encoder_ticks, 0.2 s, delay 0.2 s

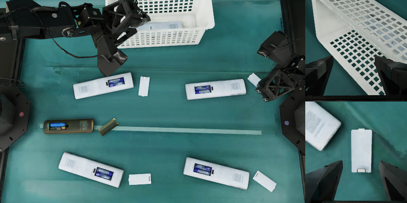R joints -35 -32 72 -4 32 13, 114 -324 39, 21 22 -95, 70 -72 -2, 39. L joints 26 -3 29 3 15 94, 207 44 182, 34 -68 -65, -18 63 -75, 48. Camera -164 3 809, 26 0 -96, 1 -100 0
1645,1682,2868,2001,2414,2194,39,2342,2015,2378,2079,2214,3114,48

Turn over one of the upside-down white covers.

1652,1694,2882,1986,2393,2211,40,2342,2015,2378,2079,2214,3113,48
